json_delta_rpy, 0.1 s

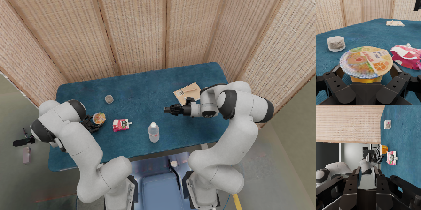R 437 -73 160, 9 100 0, 0 0 -100, 24. L 455 414 37, 56 -78 -28, -81 -59 0, 85. Camera -147 10 1235, 50 -2 -86, -6 -100 -1

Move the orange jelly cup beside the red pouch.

{"left": {"position": {"x": 0.0, "y": 0.5, "z": 0.2}}}
